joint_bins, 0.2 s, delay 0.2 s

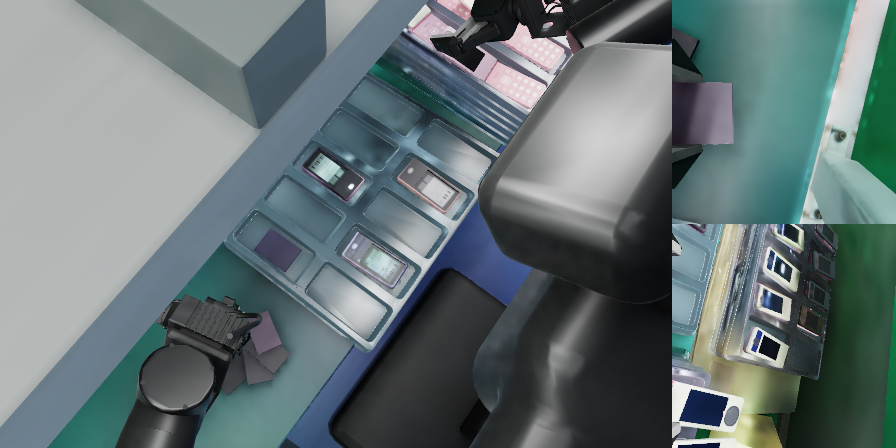R joints 22 -9 -26 -152 12 71 50, 361 -340 224, 79 19 -58, 24 -97 2, 107. L joints -69 63 -106 -115 138 10 58, 353 233 54, 15 -2 -99, 24 -97 6, 47. Camera 146 206 944, 18 -24 -95, -80 -60 0

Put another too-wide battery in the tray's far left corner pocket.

128 128 128 128 128 128 128 255 128 127 128 128 128 128 128 98
